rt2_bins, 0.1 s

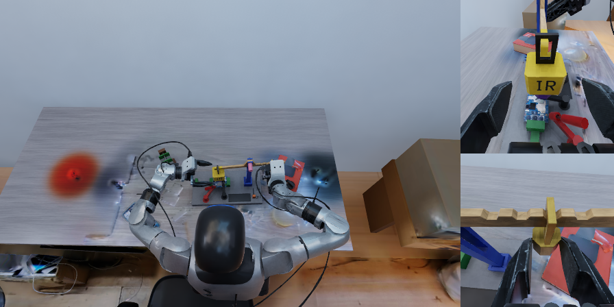R 346 -162 152, 86 9 -50, 11 -99 0, 26. L 323 75 151, 10 -96 -27, -99 -11 0, 74. Camera -99 -28 1049, 50 3 -87, 2 -100 -2

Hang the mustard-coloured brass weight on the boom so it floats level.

0 128 128 128 128 128 128 255 126 125 137 137 113 132 143
